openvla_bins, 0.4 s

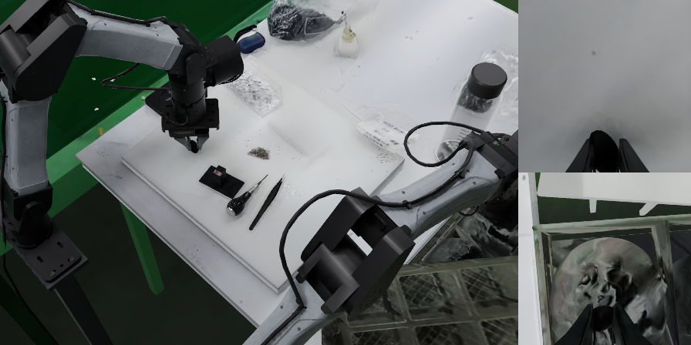R 395 62 1023, 38 31 87, 66 57 -49, 14. L -124 -56 1179, -1 57 82, 100 -5 5, 17. Camera 960, 0 -57 -82

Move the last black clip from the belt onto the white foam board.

131 131 132 130 129 126 30 129 127 129 129 128 128 38
